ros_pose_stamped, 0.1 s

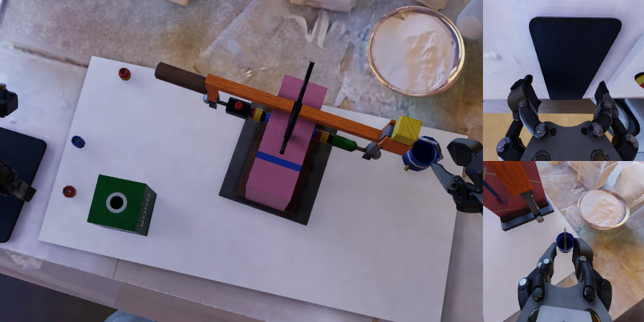R 473 -186 86, 35 80 -49, 92 -40 0, 31. L 210 423 16, -15 0 -99, 9 -100 -1, 106. Camera 222 25 864, 18 7 -98, 36 -93 0
right_pose: {position: {x: 0.4728, y: -0.1860, z: 0.0864}, orientation: {x: -0.722, y: -0.474, z: -0.422, w: 0.275}}
right_gripper: {position: 0.0312}
left_pose: {position: {x: 0.2103, y: 0.4235, z: 0.0164}, orientation: {x: -0.996, y: -0.048, z: 0.074, w: 0.002}}
left_gripper: {position: 0.1055}

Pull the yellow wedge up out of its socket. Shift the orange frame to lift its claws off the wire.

right_pose: {position: {x: 0.4683, y: -0.2002, z: 0.1055}, orientation: {x: -0.718, y: -0.478, z: -0.424, w: 0.275}}
right_gripper: {position: 0.0323}
left_pose: {position: {x: 0.2180, y: 0.4151, z: 0.0532}, orientation: {x: -0.996, y: -0.075, z: 0.038, w: -0.016}}
left_gripper: {position: 0.0914}
